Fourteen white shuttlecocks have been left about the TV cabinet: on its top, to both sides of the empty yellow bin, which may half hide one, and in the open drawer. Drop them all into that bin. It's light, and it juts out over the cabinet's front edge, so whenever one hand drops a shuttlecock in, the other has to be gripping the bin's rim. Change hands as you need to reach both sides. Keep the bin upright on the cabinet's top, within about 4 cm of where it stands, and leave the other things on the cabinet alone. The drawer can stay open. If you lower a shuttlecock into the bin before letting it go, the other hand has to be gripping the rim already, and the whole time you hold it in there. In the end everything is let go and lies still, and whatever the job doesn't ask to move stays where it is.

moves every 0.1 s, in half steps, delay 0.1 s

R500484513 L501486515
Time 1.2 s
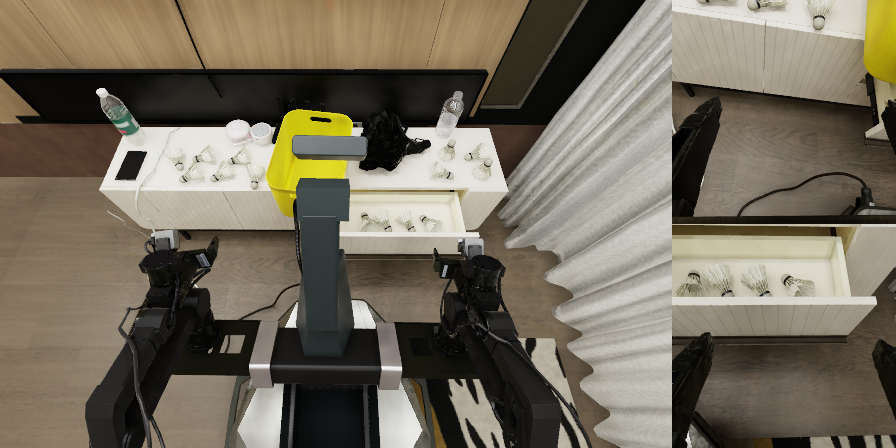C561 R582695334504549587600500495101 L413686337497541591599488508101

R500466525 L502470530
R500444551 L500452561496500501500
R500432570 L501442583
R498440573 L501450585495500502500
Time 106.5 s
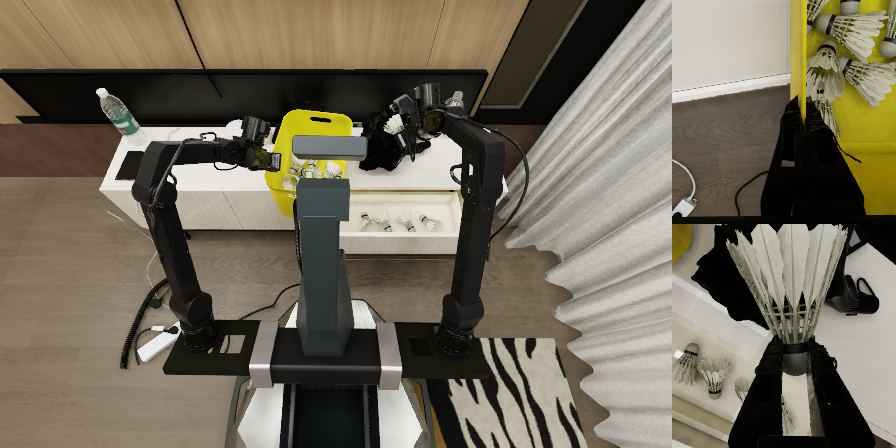C561 R553682425484576563587481545017 L453694406514582555599494484003

R413490502513520513490
R413494500511520512490
R410498499510518514490
R410500497510516514490
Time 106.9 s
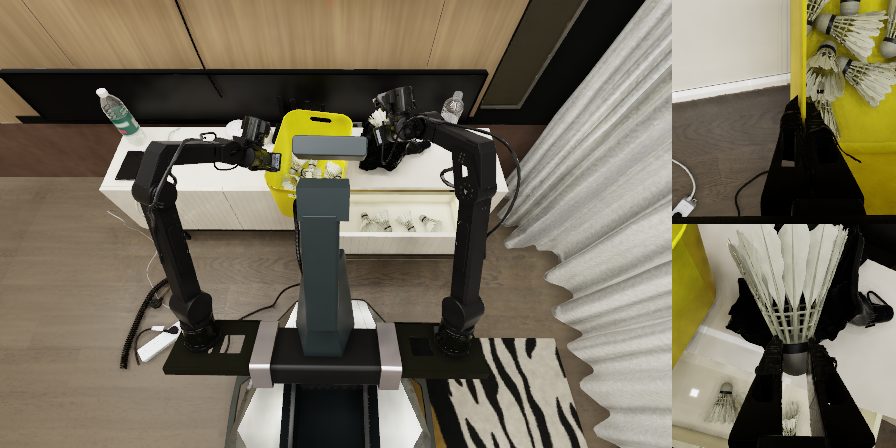C561 R539679426491569572595485527017 L453694406514582555599494484003

R410498497510516514490
R413498496508514513490
R417496495507510511490
R424494495506508508490
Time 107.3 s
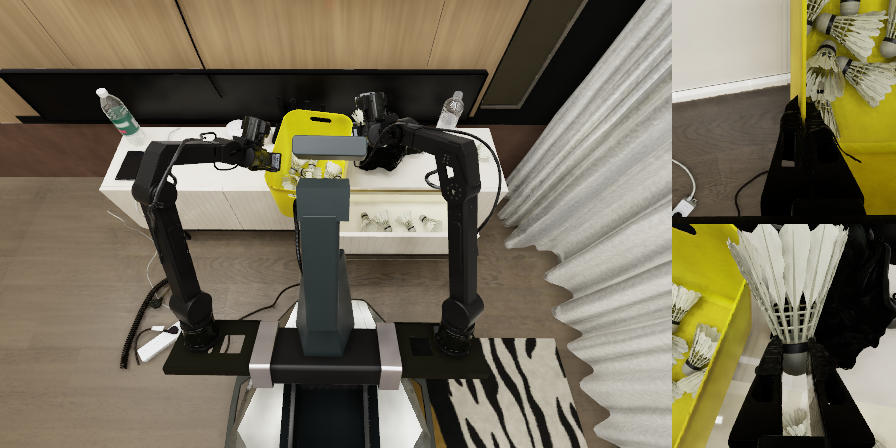C561 R525678426495563577599492513017 L453694406514582555599494484003

R426492494506506508490
R429490493504504508490
R452498492
R458496492501500503490
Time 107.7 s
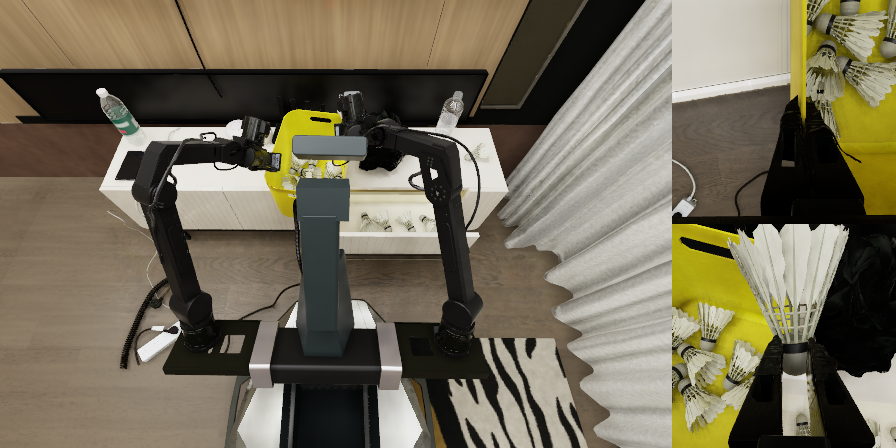C561 R513675425496560580600498507017 L453694406514582555599494484003

R464492494501502503490
R468490495
R459482490504500501490
R450470485504502501490
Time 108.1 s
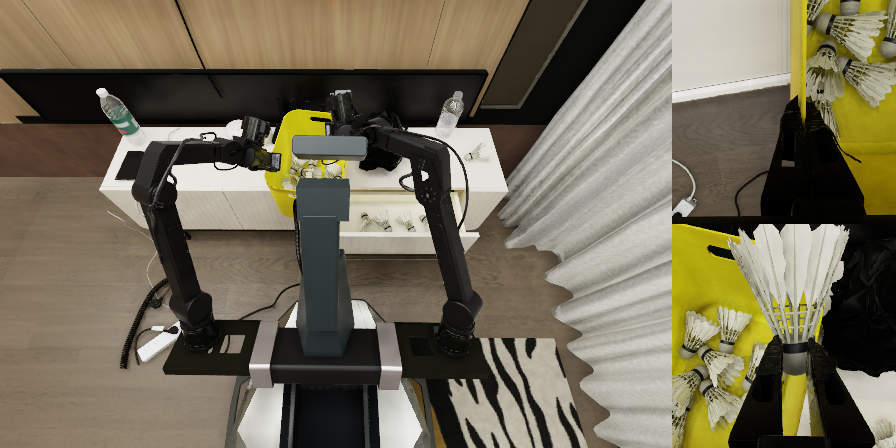C561 R507672425496558581600499505017 L453694406514582555599494484003

R456478487
R473496493
R492508497
R498506499
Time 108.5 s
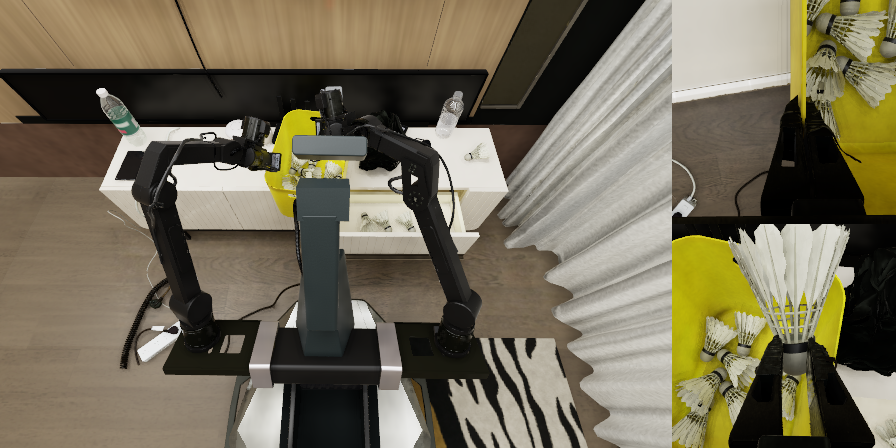C561 R501668423496557582600500505017 L453694406514582555599494484003

hold
hold
hold
hold
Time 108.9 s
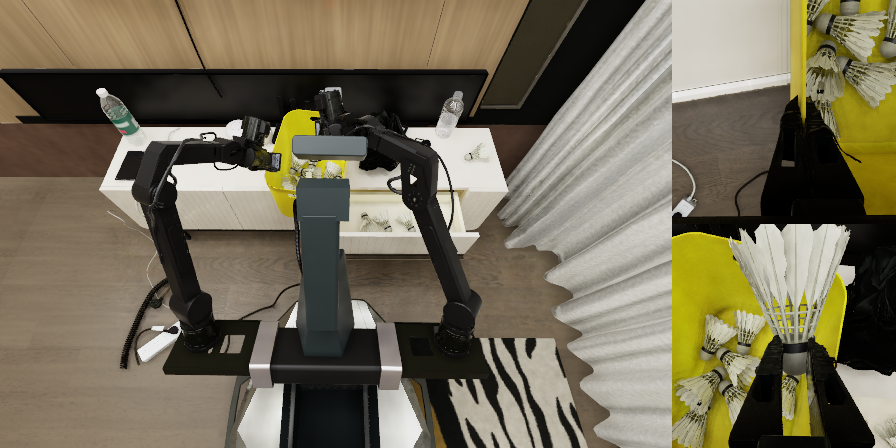C561 R501669423496557582600500505017 L453694406514582555599494484003

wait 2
R512500502500500500537
R523502506500500500537
R551508511496504499529
R573506516496508499510
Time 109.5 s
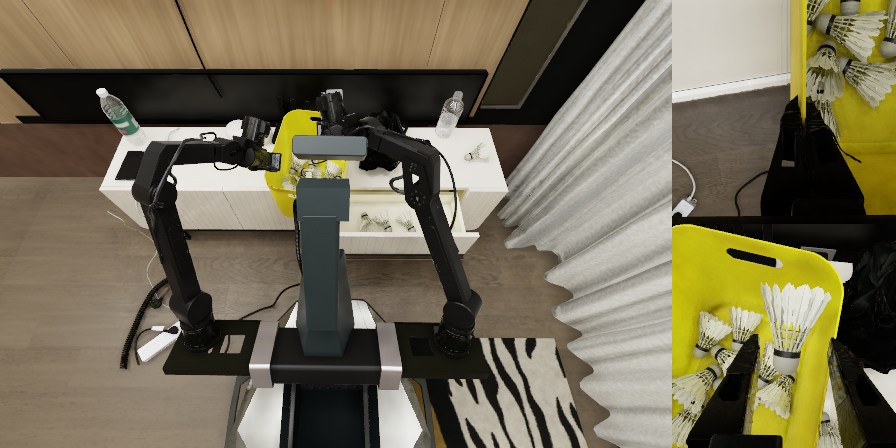C561 R503671423497558581600499505048 L453694406514582555599494484003

R582508519495510496500
R583510518495512496500
R581514515495512496500
R580518512495512496500
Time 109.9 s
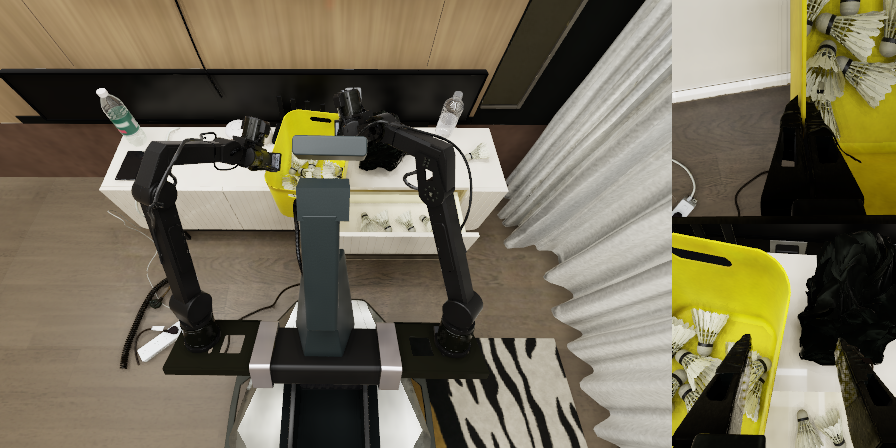C561 R517673426503561579600496499053 L453694406514582555599494484003

R580518512495514496500
R581516515495516496500
R580518514495516496500
R580520512495516496500
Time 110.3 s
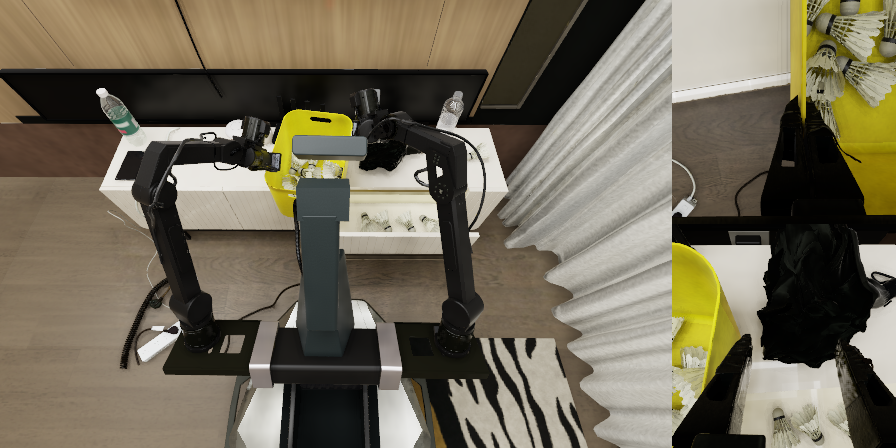C561 R531677428512564576599494490053 L453694406514582555599494484003

R581522511495516496500
R579520510495516496500
R579518510495518496500
R581518511497520497500
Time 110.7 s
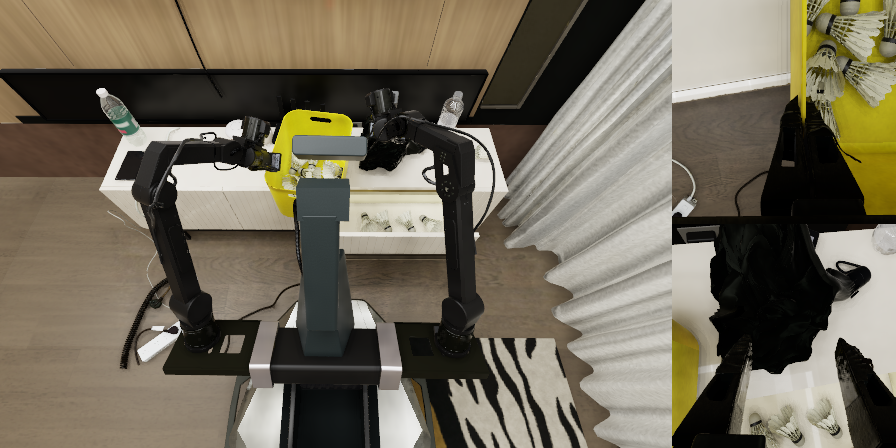C561 R546682431522566572597491479053 L453694406514582555599494484003

R579518510497518497500
R578516512499518497500
R580516512498520499500
R581516511498520499500
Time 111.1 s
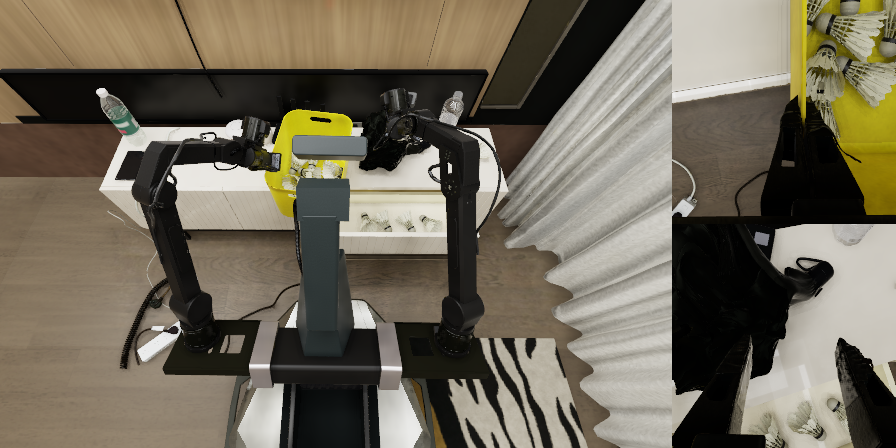C561 R560685433531567568594489467053 L453694406514582555599494484003

R580516512501522498500
R580518512501522496500
R578520514501520498500
R578520514501520498500
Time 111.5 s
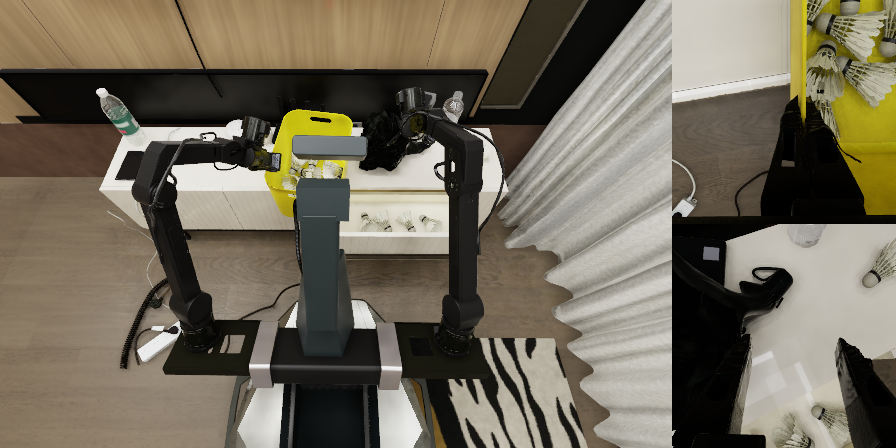C561 R575688435541566563588489454053 L453694406514582555599494484003

R580520514503520497500
R579520516503520497500
R578522518505520498500
R578520518507518498500
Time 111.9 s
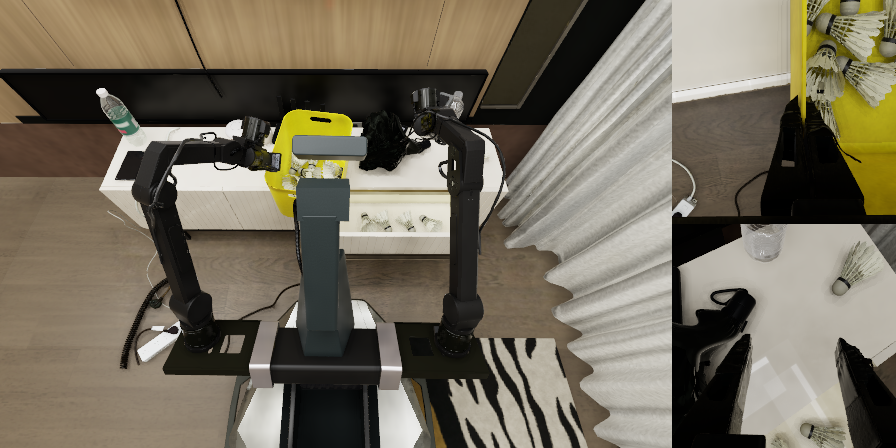C561 R589690438550564558581489442053 L453694406514582555599494484003

R577524516507518498500
R576524518507518498500
R576524519509518499500
R575528521510516497500
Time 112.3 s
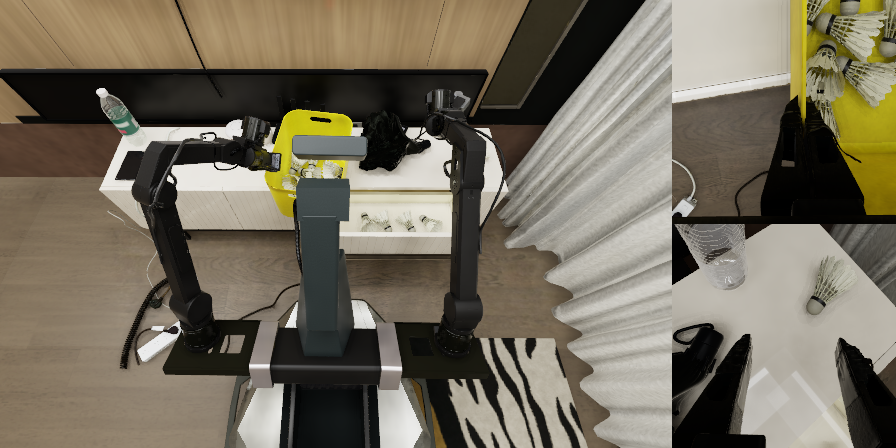C561 R603694441558560555573491432053 L453694406514582555599494484003

R573532521510514497500
R571536520510514497500
R568540519509514499500
R562544517507512498500
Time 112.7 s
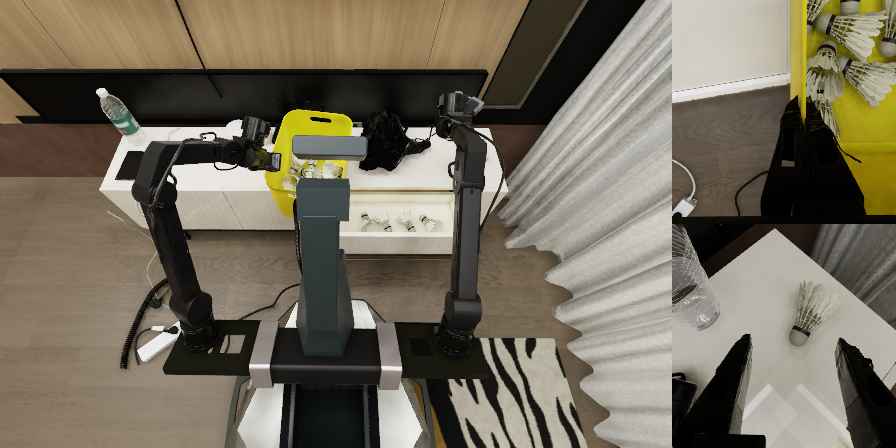C561 R616699444564555553566495425053 L453694406514582555599494484003

R550546515507508498500
R542548514505506498500
R532544511504504499500
R527544509504504499500
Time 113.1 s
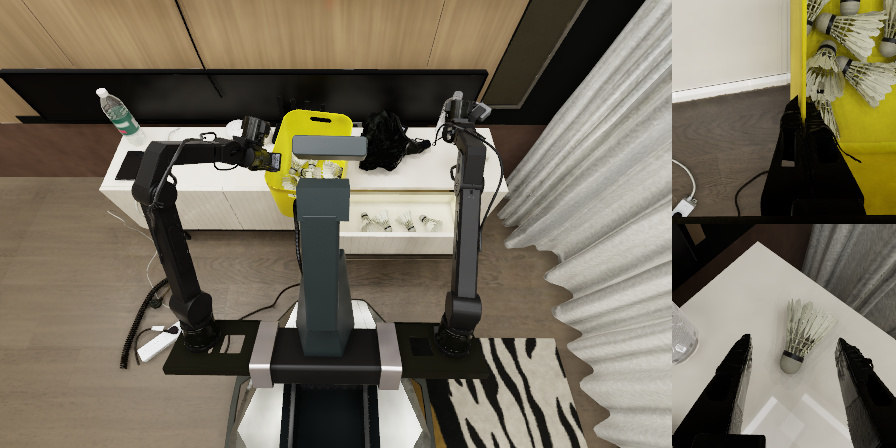C561 R625706447568552552561498421053 L453694406514582555599494484003

R519544506
R513546505
R510544501
R508536501500502500500
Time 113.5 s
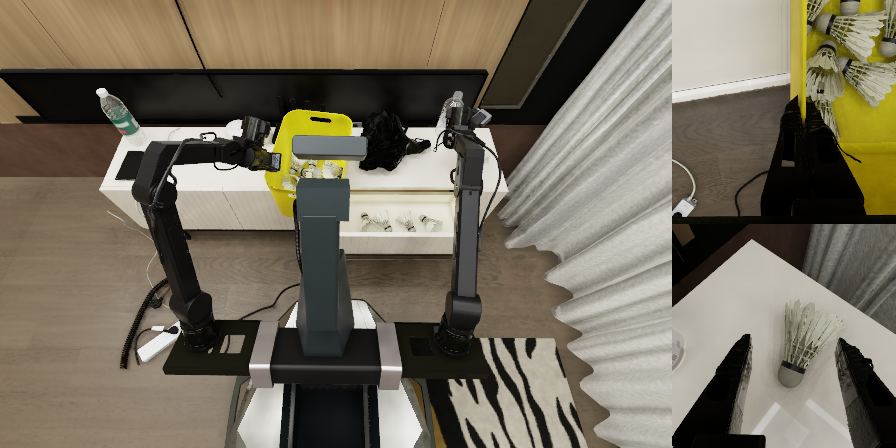C561 R628713449569550552560499420053 L453694406514582555599494484003

R506528502
R504522501
R504520501
R505516504
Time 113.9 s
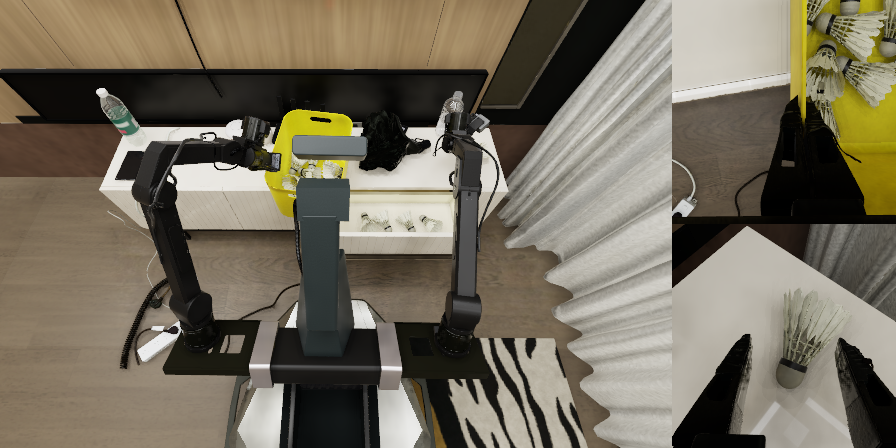C561 R629718449570550551560499420053 L453694406514582555599494484003

R506516502
R504518501
R504510501
R502506501
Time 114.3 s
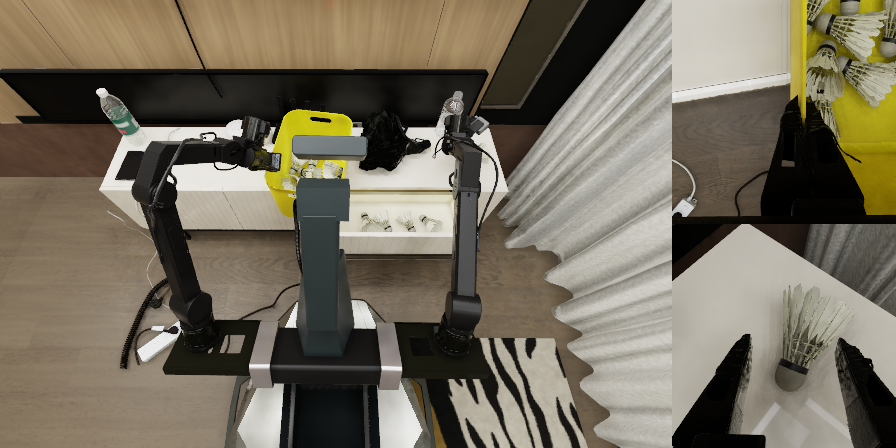C561 R630720449570550551560499420053 L453694406514582555599494484003

hold
hold
hold
hold
R502512501
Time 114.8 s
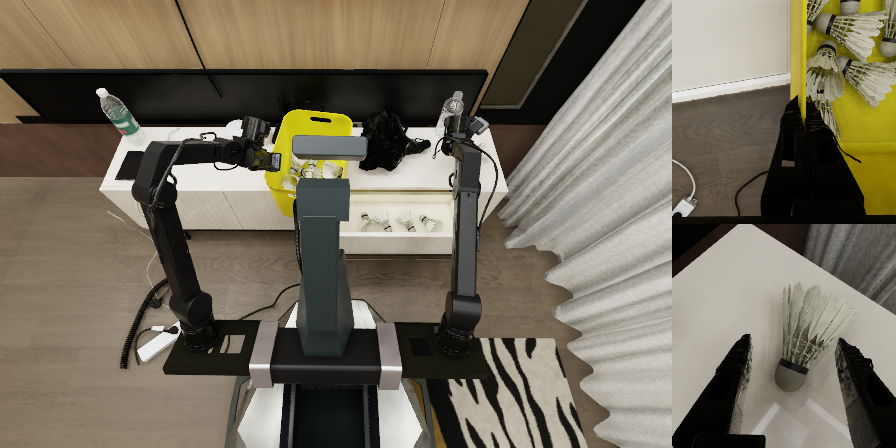C561 R630721449570550551559499420053 L453694406514582555599494484003

R503526499
R501540496
R499544496
R499538497
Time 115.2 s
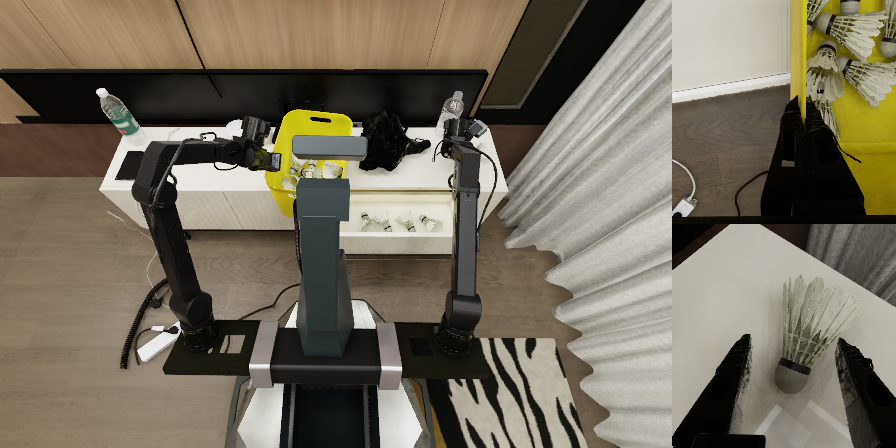C561 R630724449570550552559500420053 L453694406514582555599494484003

R499532497
R499524497
R499522497
R498520499
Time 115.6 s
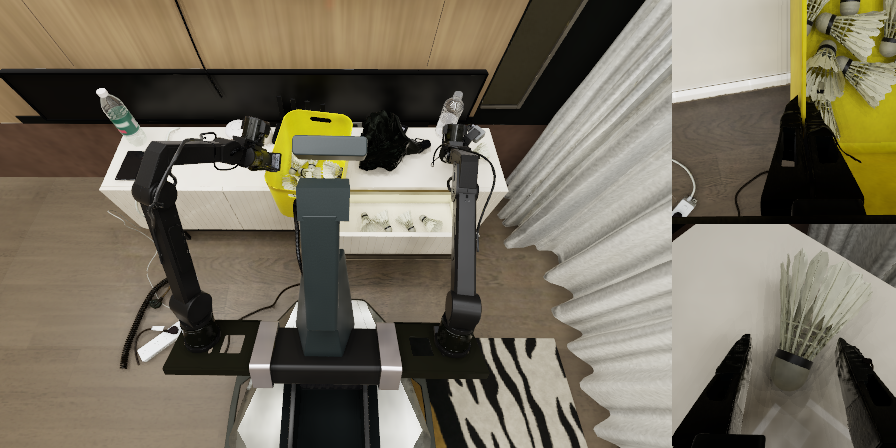C561 R631729449570550551559500420053 L453694406514582555599494484003

R498520499
R498520499500502500500
R498514499
R496508501
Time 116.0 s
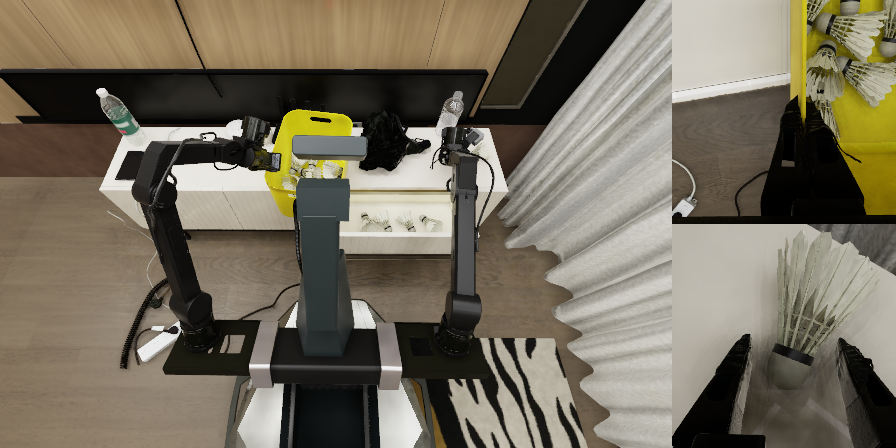C561 R631732449570550551559500419053 L453694406514582555599494484003

R496502501
R496498501
R497500501
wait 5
R500500500500500500460
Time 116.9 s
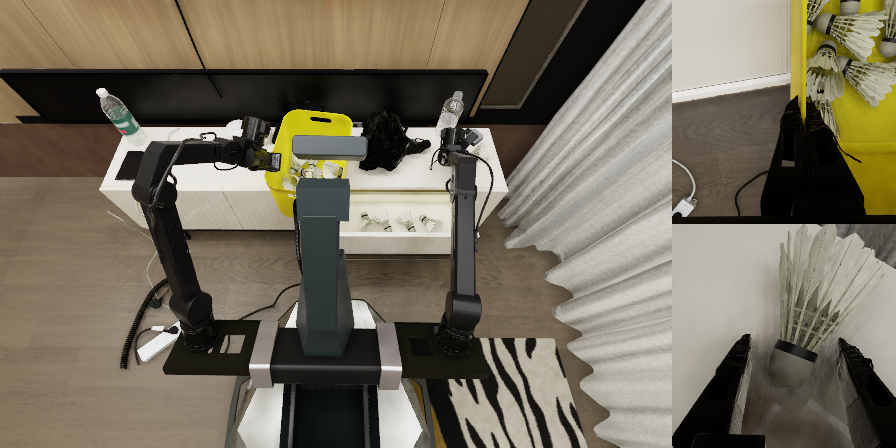C561 R631733449570550551559500419053 L453694406514582555599494484003

R500500500500500500460
R500500500500500500460
R500500500500500500478
R500500500500500500481
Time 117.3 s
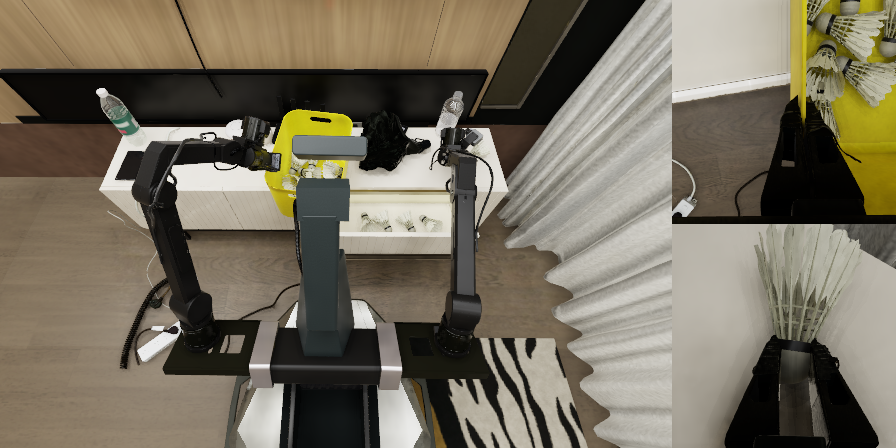C561 R631733449570550551559500419019 L453694406514582555599494484003

R500500500500500500481
R500498500500500500481
R498470499
R494442498
R484408497500498500490
R473384497502496501490
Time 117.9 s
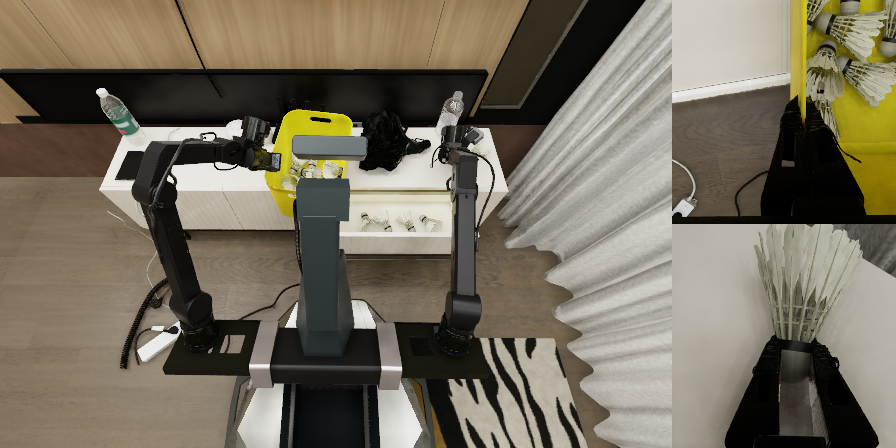C561 R630729448570551550559498419019 L453694406514582555599494484003

R458378494502492501490
R446382490502492501490
R431394485500490500490
R421400484498486499490
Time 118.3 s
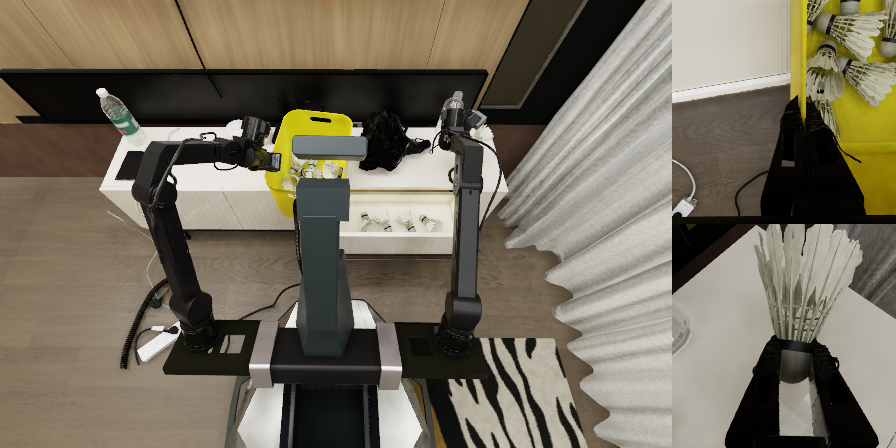C561 R622710446568552552562498421019 L453694406514582555599494484003

R406410479497482501490
R398414476497480501490
R406430479497482501490
R419444483499484502490
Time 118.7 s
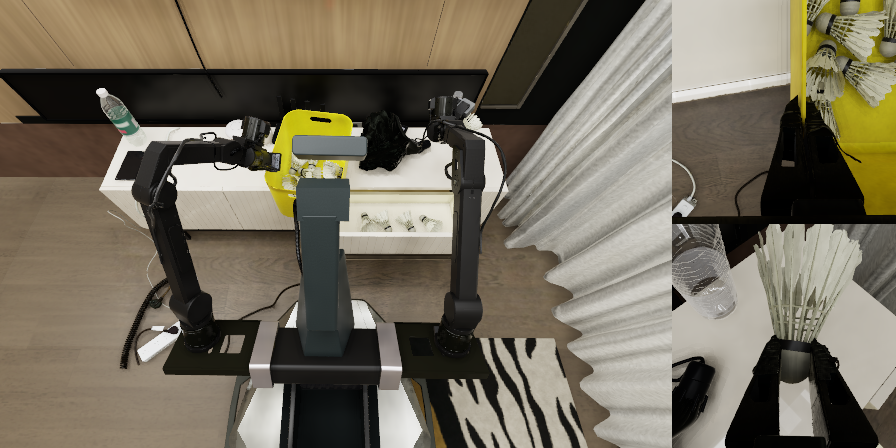C561 R603694442561553558571496429019 L453694406514582555599494484003

R425458485497484501490
R425468483496482501490
R425472485497482503490
R425474485497482501490
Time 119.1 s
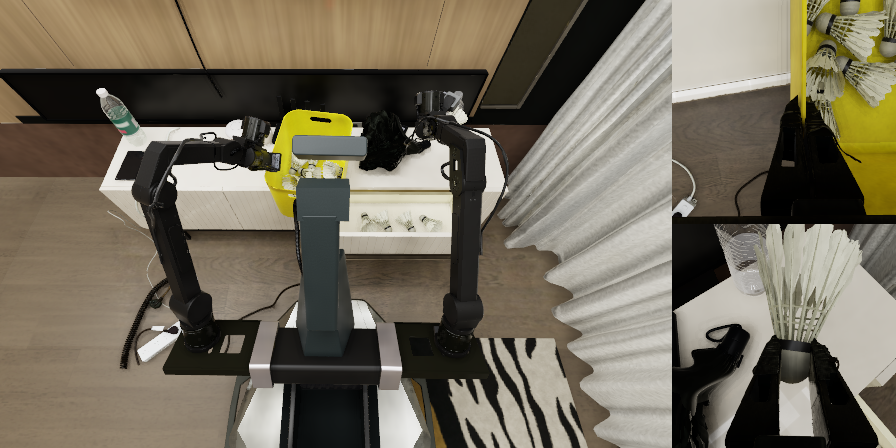C561 R591688440556555563577495436019 L453694406514582555599494484003

R422472486499480502490
R422476488499480502490
R421478490499480502490
R420480492499480502490
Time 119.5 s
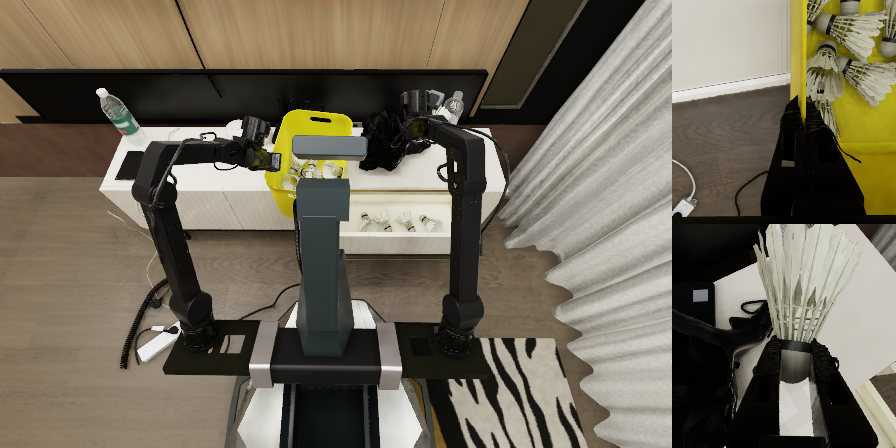C561 R577684437547556568584494446019 L453694406514582555599494484003

R421484490499480502490
R420486492499480502490
R418486491502480501490
R418488493502480501490
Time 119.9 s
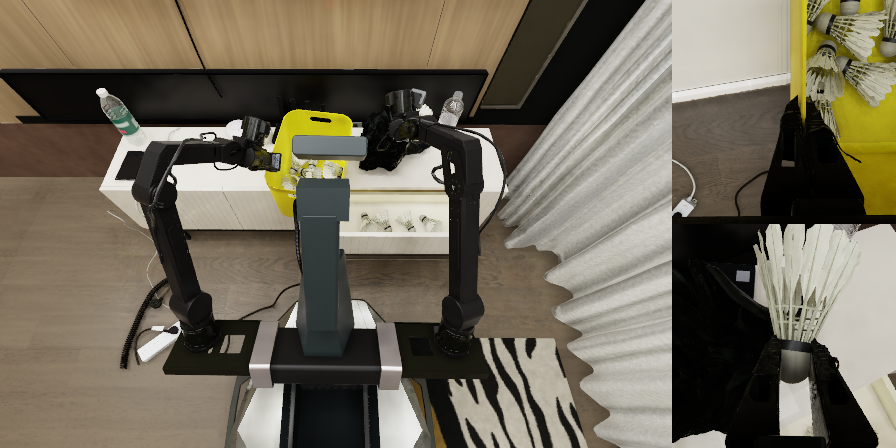C561 R561681436537556574591494459019 L453694406514582555599494484003

R418490493501480503490
R418490493501480503490
R420492494501480503490
R418492493501480503490
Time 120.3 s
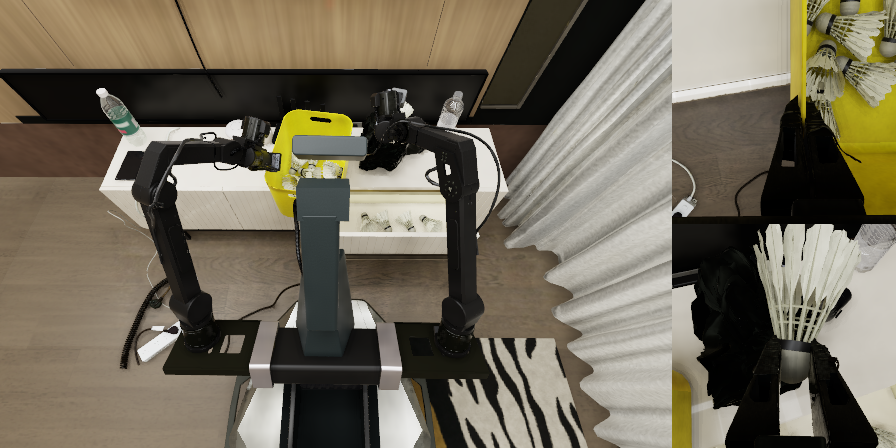C561 R548679435528556578595495469019 L453694406514582555599494484003

R417492495502482501490
R417494495502482501490
R417496495503482503490
R418496493503482503490
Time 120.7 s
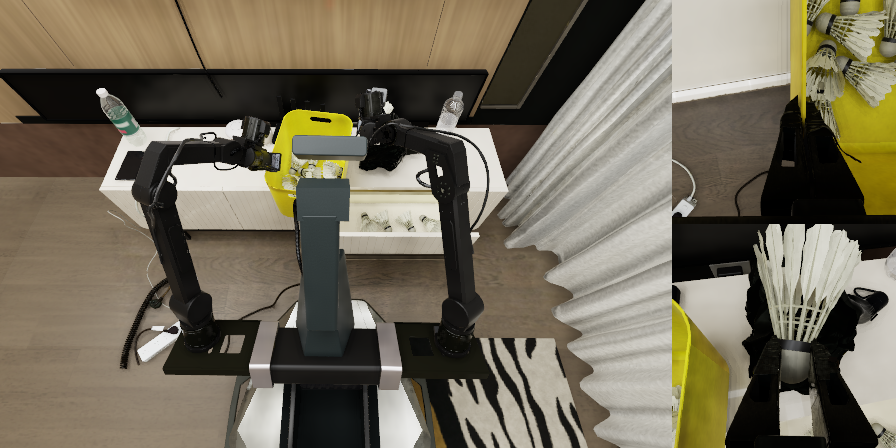C561 R533677434518555582598496481019 L453694406514582555599494484003

R418494493504484501490
R424496493502486501490
R427498492501486503490
R429498491502486501490
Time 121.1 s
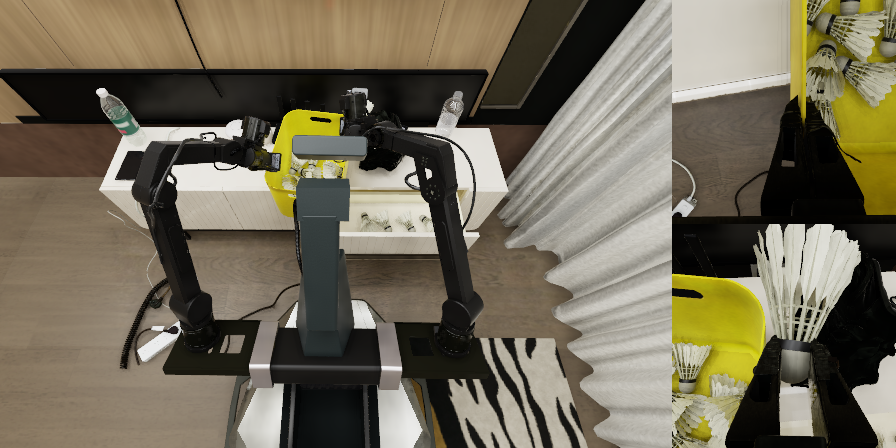C561 R519675433509553584600498491019 L453694406514582555599494484003

R431500491502486501490
R454502493502492501490
R460502493502494501490
R460498493502494501490
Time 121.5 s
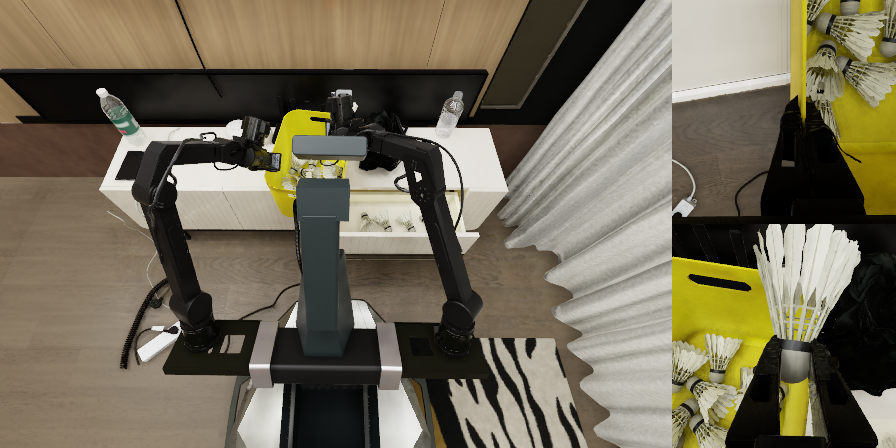C561 R508675431503552585600499498019 L453694406514582555599494484003

R458496494502494501490
R464498494
R470502494500496500490
R475504494
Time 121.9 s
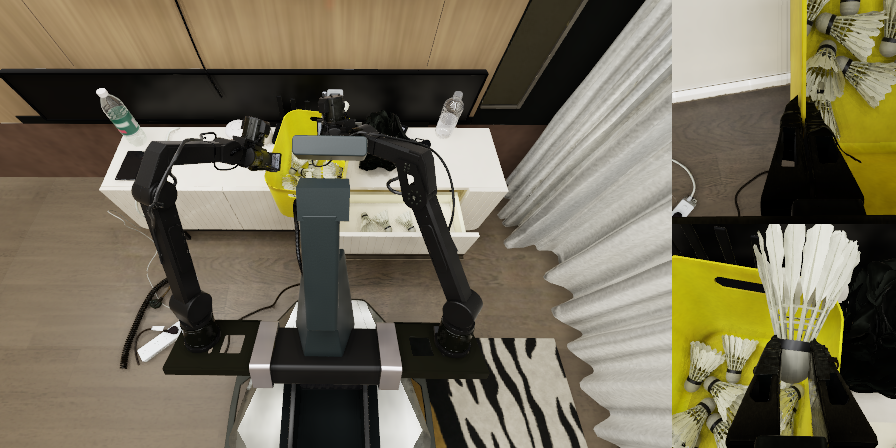C561 R502674430500550586600500500019 L453694406514582555599494484003

R479502495500496500490
R482500496
R482500496501496498490
R482500496
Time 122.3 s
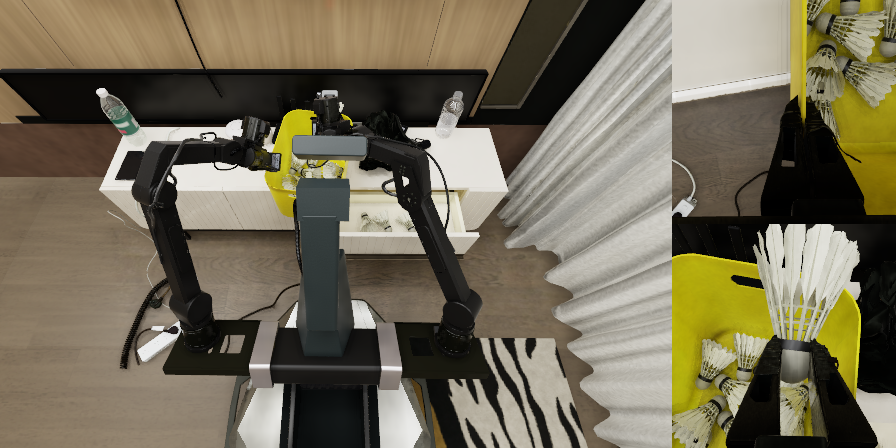C561 R498673430499550587600500501019 L453694406514582555599494484003

R486502497
R494502498
hold
hold
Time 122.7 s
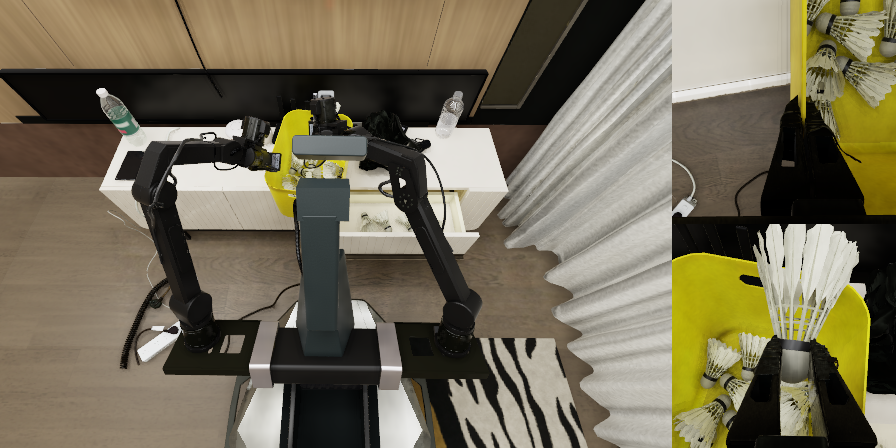C561 R496673429498550587600500502018 L453694406514582555599494484003

hold
hold
R500502500500498500484
R500500500500498500484
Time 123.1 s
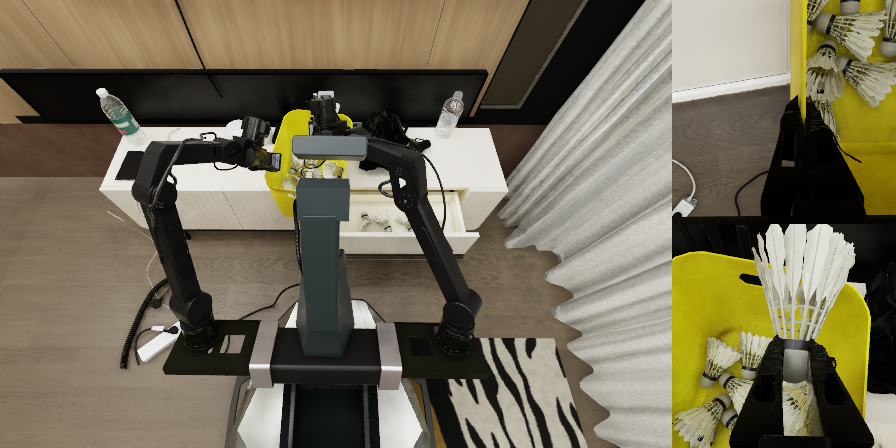C561 R496674429498550586600500503016 L453694406514582555599494484003

R500500500500500500484
R501496503
hold
hold
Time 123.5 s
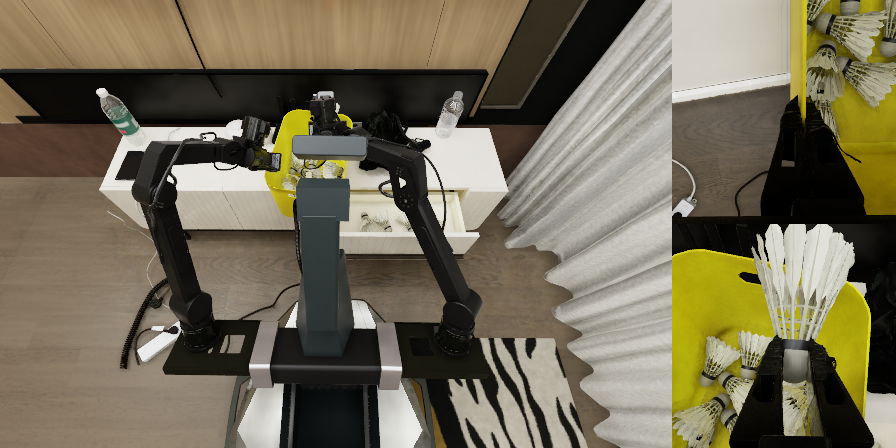C561 R496674429498550587600500503016 L453694406514582555599494484003

hold
hold
R511500493500500500538
R521500488498500499538
R546498478494500498529
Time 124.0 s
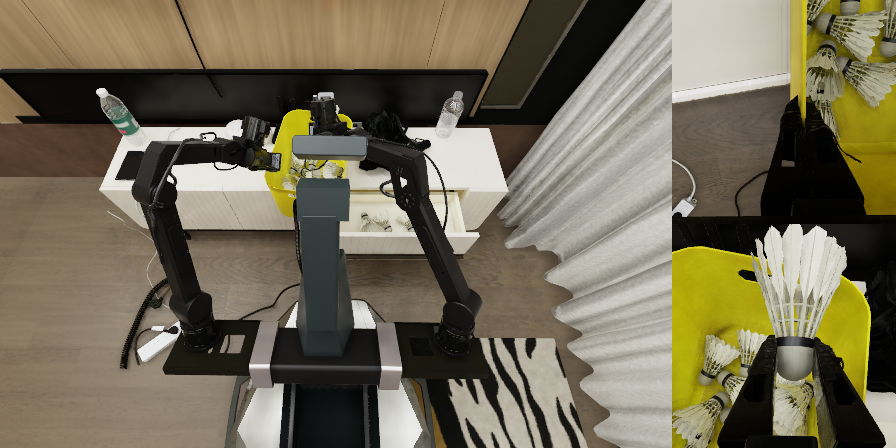C561 R497675428498551586600499503034 L453694406514582555599494484003

R567492472494500498510
R577488467495500496500
R579488468493500496500
R578492469493498496500
